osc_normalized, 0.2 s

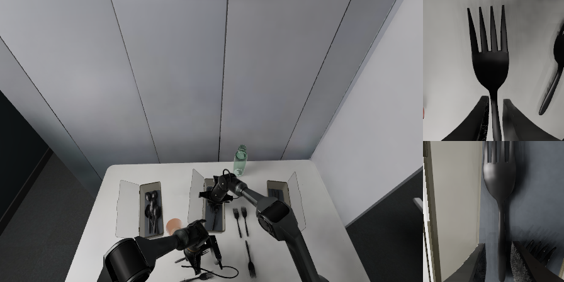R 405 7 30, 5 29 -96, -1 -96 -29, 21. L 167 105 58, -5 17 -98, -96 -29 -1, 10. Camera -62 36 976, 68 -4 -73, -5 -100 1

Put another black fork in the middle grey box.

[0.000, 0.002, -0.002, 0.000, 0.000, 0.000, 0.52, 0.000, 0.000, -0.004, 0.000, 0.000, 0.000, 1.00]
